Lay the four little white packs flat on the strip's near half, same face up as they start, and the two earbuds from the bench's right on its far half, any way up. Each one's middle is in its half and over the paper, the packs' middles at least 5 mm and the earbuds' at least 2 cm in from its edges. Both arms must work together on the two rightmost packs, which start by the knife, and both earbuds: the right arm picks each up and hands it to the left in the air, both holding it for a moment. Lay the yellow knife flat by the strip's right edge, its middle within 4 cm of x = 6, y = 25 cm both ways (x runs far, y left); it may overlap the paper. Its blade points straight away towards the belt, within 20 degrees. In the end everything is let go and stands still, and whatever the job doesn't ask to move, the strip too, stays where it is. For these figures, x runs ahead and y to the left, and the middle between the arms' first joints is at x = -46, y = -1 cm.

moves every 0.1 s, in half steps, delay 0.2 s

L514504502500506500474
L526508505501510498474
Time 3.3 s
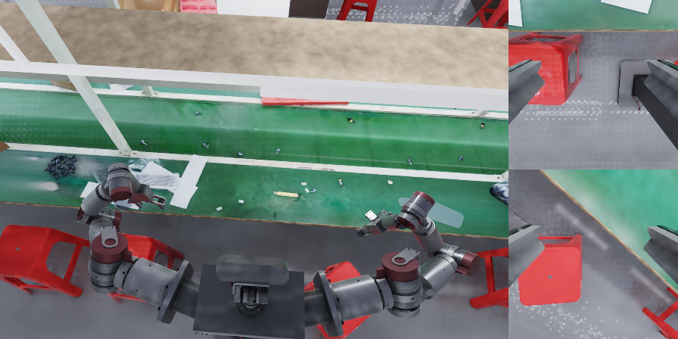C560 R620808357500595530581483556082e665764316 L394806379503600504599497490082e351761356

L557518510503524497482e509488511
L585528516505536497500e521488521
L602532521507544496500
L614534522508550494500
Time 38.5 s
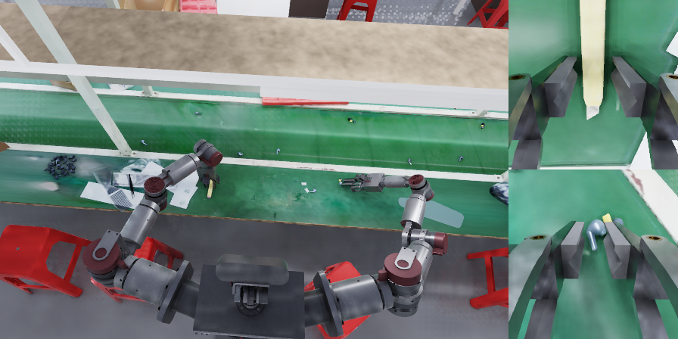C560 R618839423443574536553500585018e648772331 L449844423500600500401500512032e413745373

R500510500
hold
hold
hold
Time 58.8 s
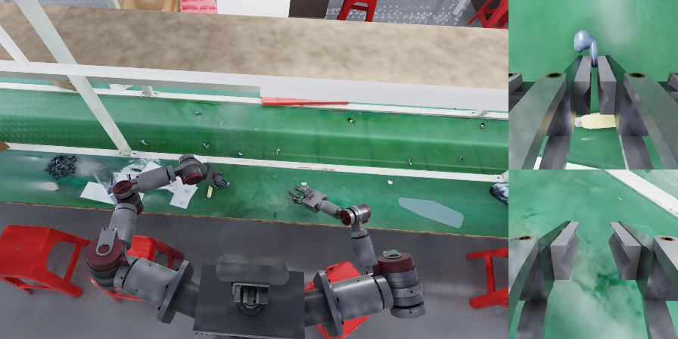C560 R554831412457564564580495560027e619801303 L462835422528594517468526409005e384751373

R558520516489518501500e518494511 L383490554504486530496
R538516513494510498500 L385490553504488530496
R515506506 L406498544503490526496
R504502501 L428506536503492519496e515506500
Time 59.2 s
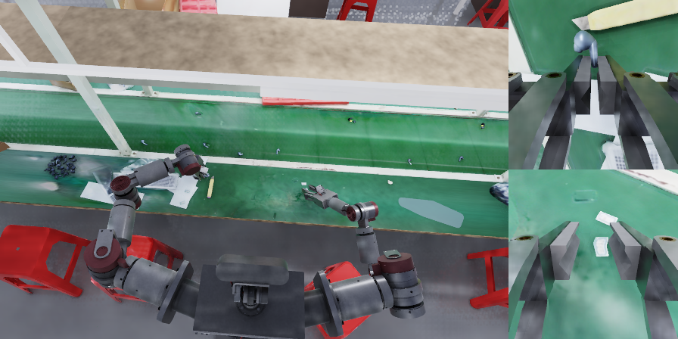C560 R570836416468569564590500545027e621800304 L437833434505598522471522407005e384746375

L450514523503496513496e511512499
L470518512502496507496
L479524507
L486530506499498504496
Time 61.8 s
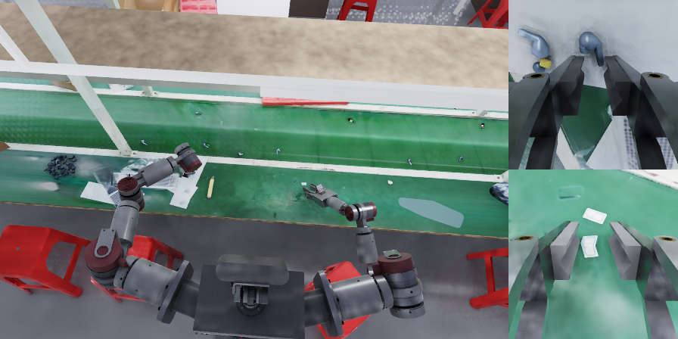C560 R571839418471569566592501540027e619801304 L420841442488597523474520406018e388748374

R499506498
R499506498
R498506499
R499508498
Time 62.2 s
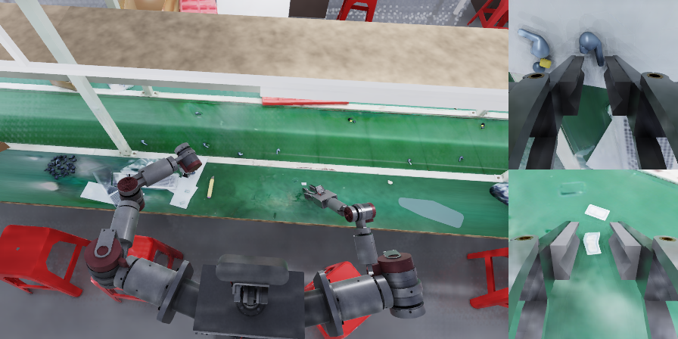C560 R571840417471569566592501540027e619801303 L420841442488597523474520406018e388748374

R499506498
R498504499
hold
hold
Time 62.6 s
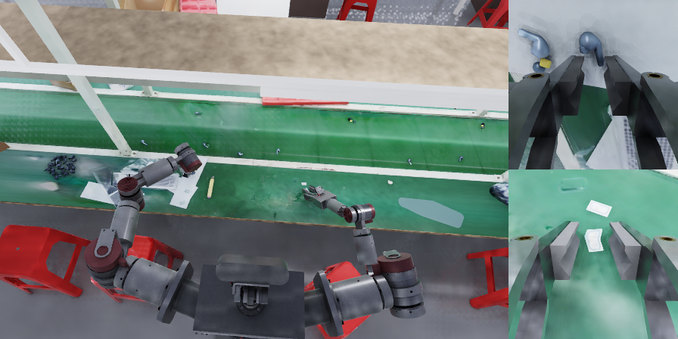C560 R571842417471569566592501540027e619801302 L420841442488597523474520406018e388748374

hold
hold
R500502500
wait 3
R500500500
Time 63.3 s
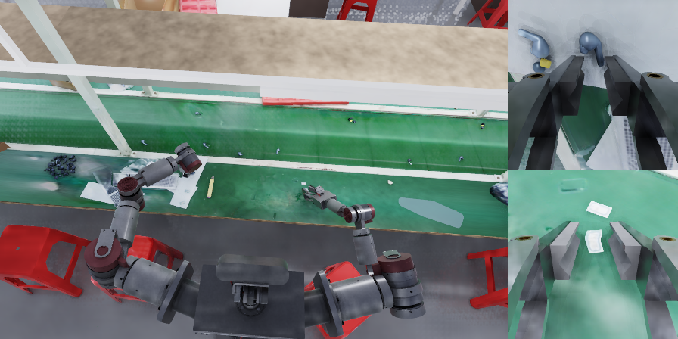C560 R571842417471569566592501540027e619801302 L420841442488597523474520406018e388748374

R500498500500500500493
R500498500500500500493
R498500499500500500492
hold
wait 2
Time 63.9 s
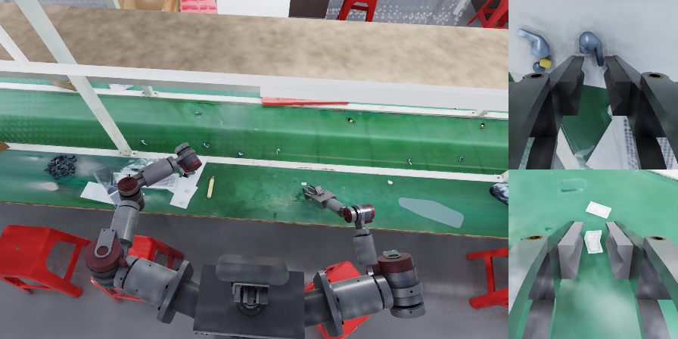C560 R571841417471569566592500540019e619801302 L420841442488597523474520406018e388748374

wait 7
R500500500500500500495
R502500501500500500495
hold
hold
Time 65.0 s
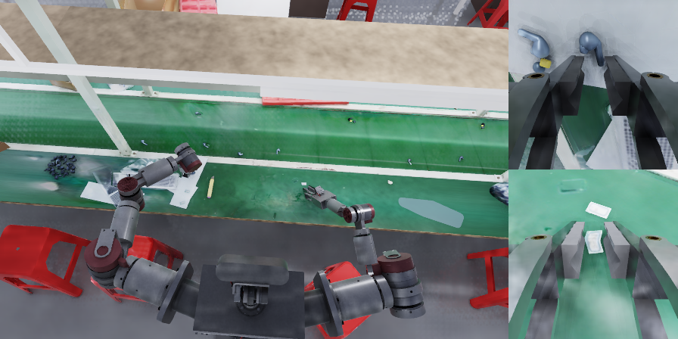C560 R571841418471569566592500540016e619801302 L420841442488597523474520406018e388748374

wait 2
R500500500500500500494
R500500500500500500494
R500500500500500500495
R500500500500500500504
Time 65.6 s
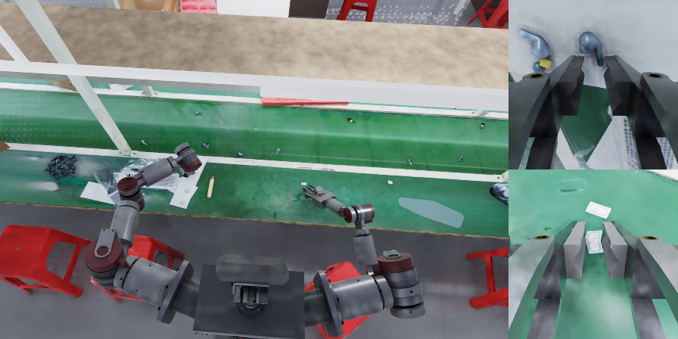C560 R571841418471569566592500540015e619801302 L420841442488597523474520406018e388748374

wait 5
R500490500 L500484500
R500480500 L500470500
R490466497502498501500 L509444498501502498500
R480454496504494499500 L518424495502502494500
R456464494509484498500 L554444478500506484512
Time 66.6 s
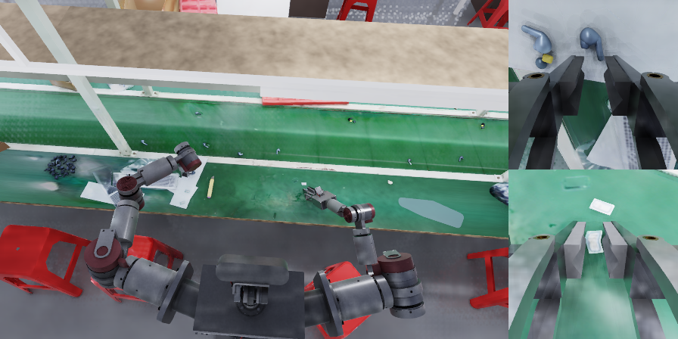C560 R569839416471570565591500541015e619801303 L421835442488597523473519406018e387746375

R436478490513476497500 L586476460496510476512
R421488484515470498500 L601492450496510472508
R410492481515466498500 L611498446496512470500
R410496479515468498500 L611502444496514470500
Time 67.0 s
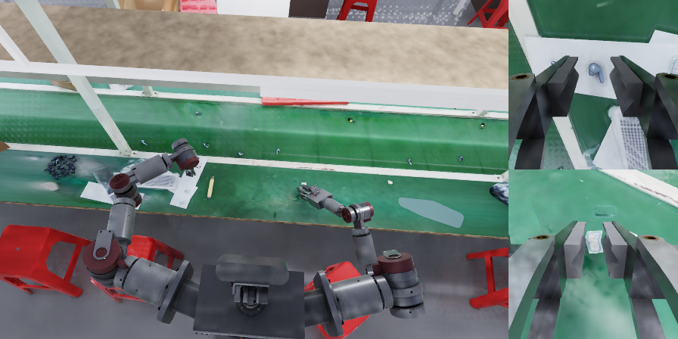C560 R559833415463565566585496552015e618801304 L434827436502597523471522407029e384743375

R412494481518468497500 L609502446496512470500
R408494480518466497500 L610504442495512467500
R407494482517466499500e504494524 L610504442495512467500
R407492482517466499500e502492530 L610504442496512470500
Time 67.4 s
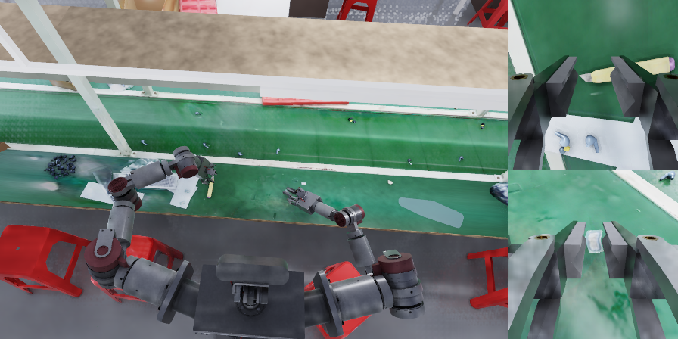C560 R541833410448559562569486571015e619801303 L457827425526595519468527409030e381748373

R409492483518466497500 L612502442496512470500
R415492484515468498500 L605504444496512472500
R421492486513472497500 L598506449495510474500e523546484
R437492488511478499500 L582508461497508482500e529540487
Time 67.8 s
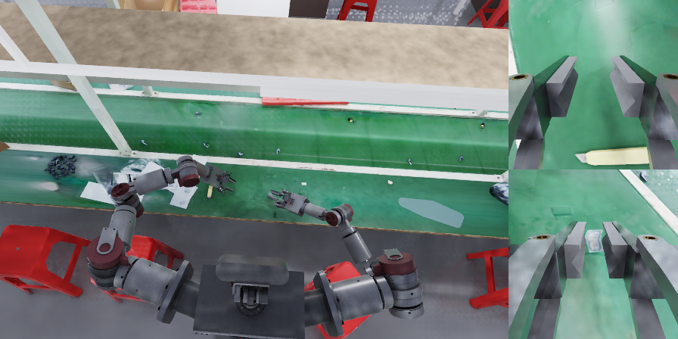C560 R519832405433552553546473585015e618800309 L483827412550585513467532411030e383756371

R450492492508484500500 L569512468497506489500
R468494495504490499500 L547510480500502494500
R478494496504492499500 L530510488
R490496499 L514506494
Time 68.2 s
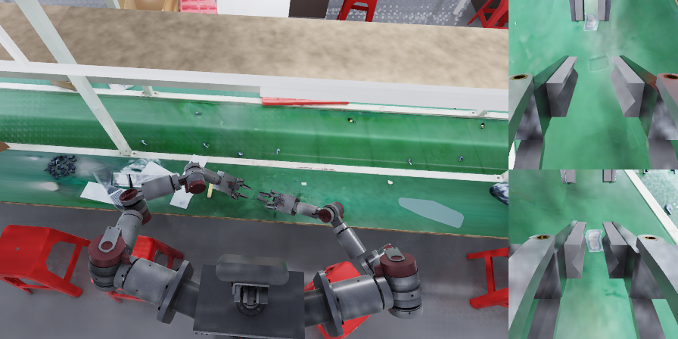C560 R509831403427550547535468588015e615799313 L498828406560580509467534412030e387762369

L505502497
hold
hold
L509508498
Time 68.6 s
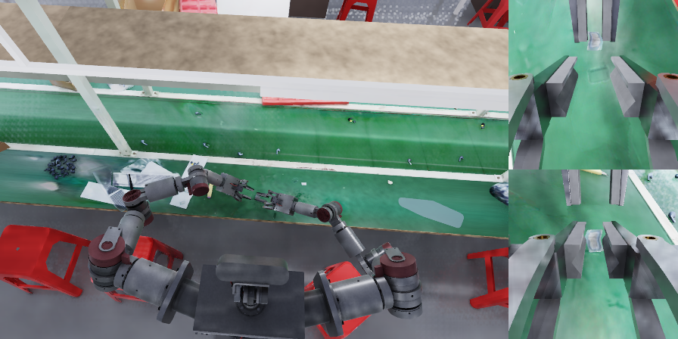C560 R507831403426550546533467588015e614799314 L500829405560580509467535412030e390763369

L515516498
L519520497
L519522497
L517518499
L515514500
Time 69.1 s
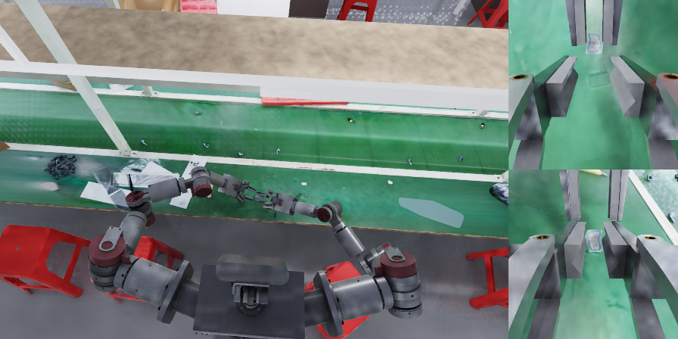C560 R507831403426549546533466588015e614799314 L503833405560580509467534412030e392764368

L508508500
L502502499
hold
hold
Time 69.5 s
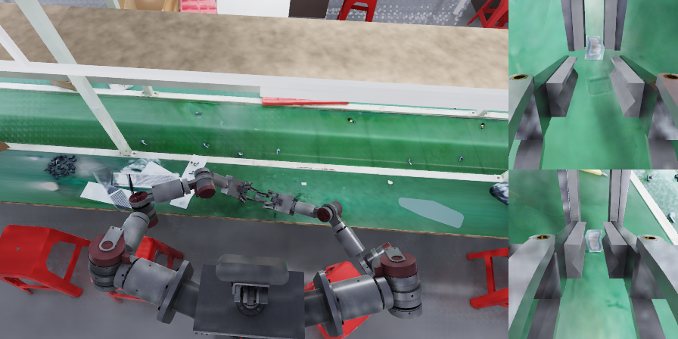C560 R507831403426549546533466588015e614799314 L505835405560580509467535412030e395764368

L505498497
L508494494
L505496495500500500479
L502498501500500500479
L500500500500500500488
hold
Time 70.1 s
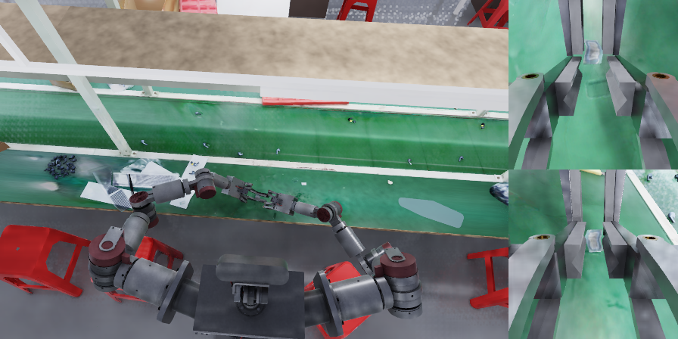C560 R507831403426550546533466588015e614799314 L506835404560580509467535412014e395764368

L500500500500500500495
L500500500500500500495
L500500500500500500505
hold
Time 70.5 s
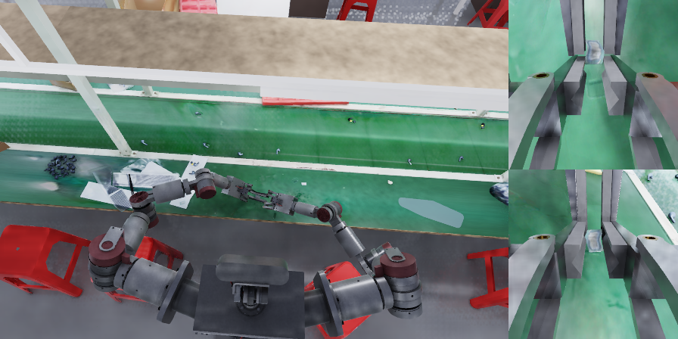C560 R507831403426550546533466588015e614799314 L506835404560580509467535412015e395764368

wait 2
R500500500498500499514
R500500500498500499513
R499500502500500500509
hold
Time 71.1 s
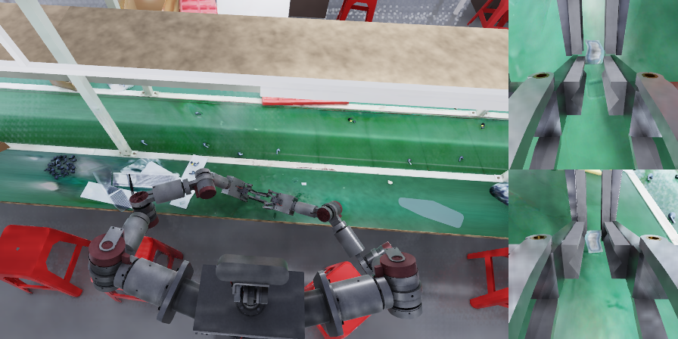C560 R507830403426550546532466588025e614798315 L506835404560580509467535412015e395764368

hold
hold
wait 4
R515490492500502500515 L485500510
R530482483500502500515 L470500519
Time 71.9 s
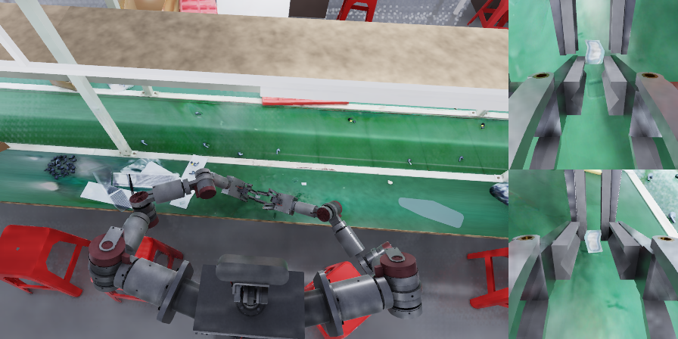C560 R507831403426550546532467588026e615799314 L506835404560580509467535412015e394764368

R555488497490516497510 L445500526497496503500
R571494512480532496500 L428498527495494505500
R580500527476542495500 L398498529492488508500
R579506537473548494500 L376498527488484511500
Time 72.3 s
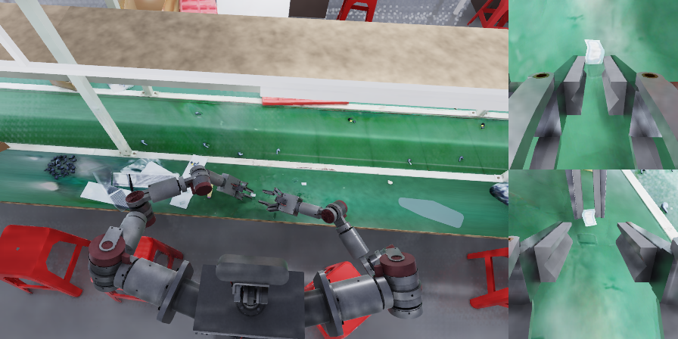C560 R515827402430553549540472587040e617799313 L498835408558581508467533411014e390763368

R585510545467556493500 L367498531488484513500
R588506548462564494500 L365496530487482515500
R594504551460566493500 L365494530487482515500
R592502551460566493500 L369496530488484513500
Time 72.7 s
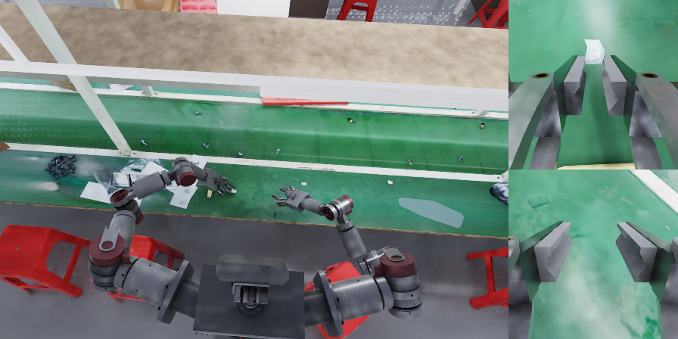C560 R536831410459571557576492565040e608796317 L469835414549587507476521405014e376759368

R593506553460564493500 L369496530488482513500
R595508554462562494500 L365494528488482513500
R580510548472548496500 L370494528488482513500
R567512542478536496500 L373494529488482513500
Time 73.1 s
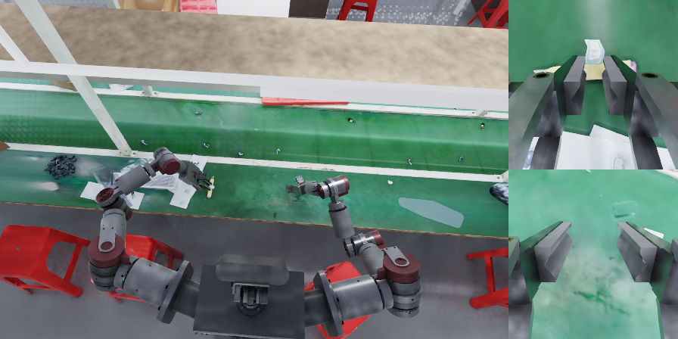C560 R558835421489589544598501521040e597787332 L442834419539592504485510402014e367755367

R548512528484526498500 L393500524491486510500e488492499
R530506519492516498500 L411506521493488509500e494498498
R514502510498506499500 L442514513495492505500
R505500504 L462518508495494503500
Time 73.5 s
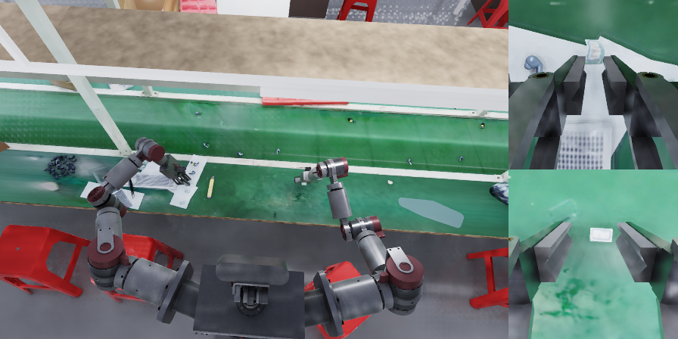C560 R568838426499594534600500501040e594777341 L419834424532595501496502400014e363751367

R500500500 L478524504
L487528503499498502500
L494528500
L498526499
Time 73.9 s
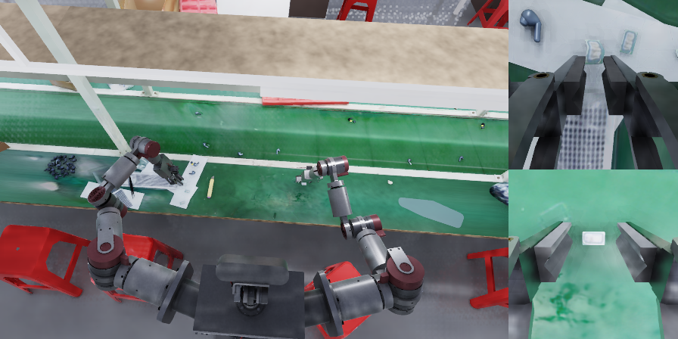C560 R569838427500594534600500500040e594776342 L413838426530595500499500400014e364752367

L500516500
L501506498
hold
hold
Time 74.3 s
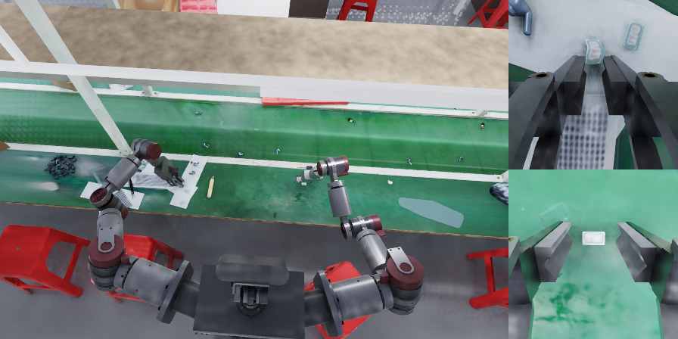C560 R569838427500594534600500500040e594776342 L413841426530595500499500400014e364753367

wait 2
R500506506500502500500 L500500500500500500514
R499514510 L500500500500500500512
R498518506 L500500500500500500508
R499518502500502500500
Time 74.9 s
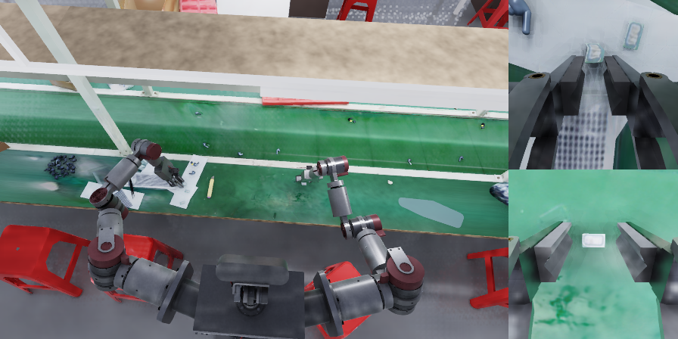C560 R569839428500594534600500500040e594776342 L413842426530595500499500400025e364754367

R500510500
R500504500
hold
hold
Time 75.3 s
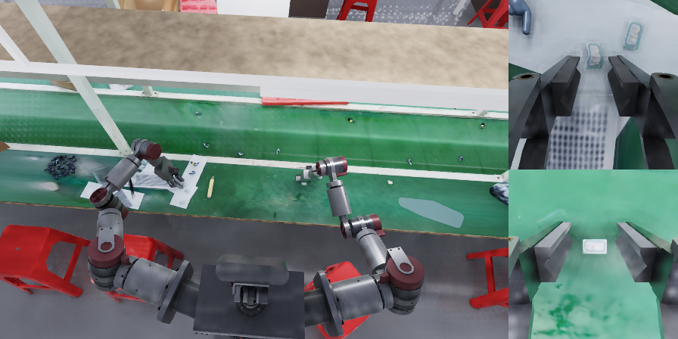C560 R568840429500594535600501499040e594776342 L413842426530595500499500400025e364754367

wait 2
R501502498
R501504498
R501506498
R501506498
R501506498
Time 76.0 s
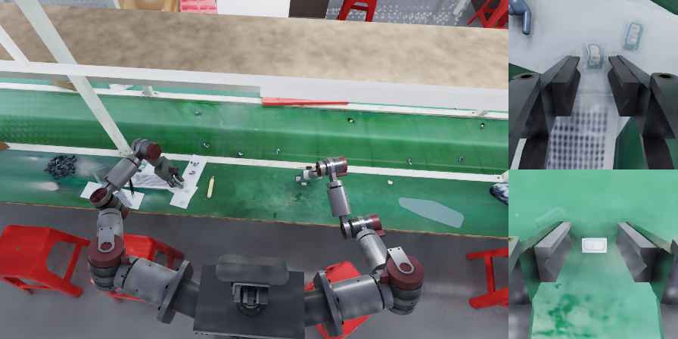C560 R568841428500594534600501499040e594776342 L413842426530595500499500400025e364754367

R501506498
R501506498
R501506498
R501504498e488500497
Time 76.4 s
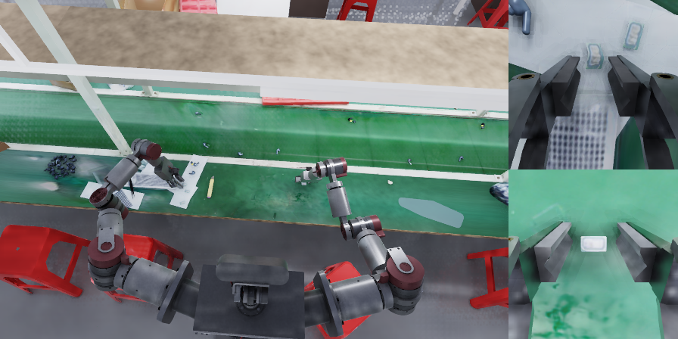C560 R569843428500594534600501499040e593777342 L413842426530595500499500400025e364754367

Re488500497
hold
hold
hold
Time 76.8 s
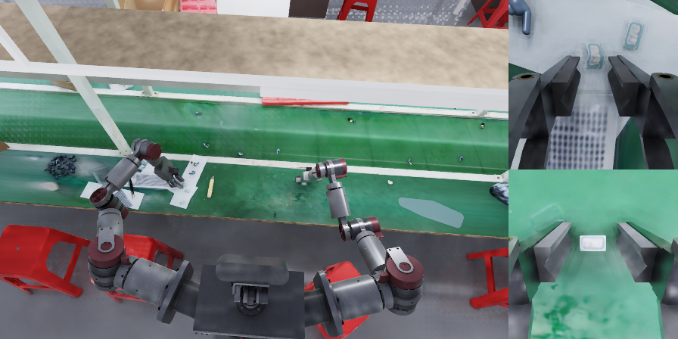C560 R569843428500594535600501498041e593777341 L413842426530595500499500400025e364754367

R500498500
R500496500
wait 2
R499498502500500500475
R500498500500500500475
R498498499500500500483
hold
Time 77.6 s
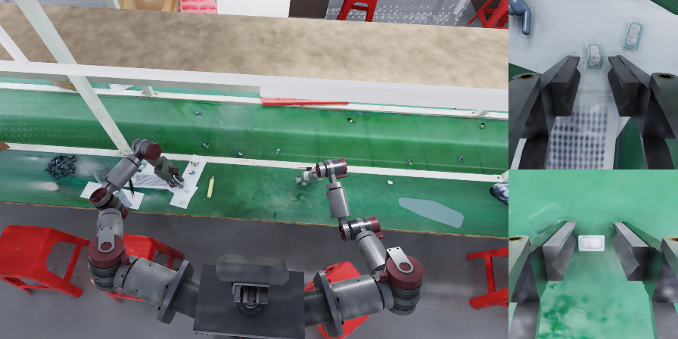C560 R569842428501594535600500498020e593777341 L413842426530595500499500400025e364754367

hold
hold
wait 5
R502500501500500500524
R500500500500500500524
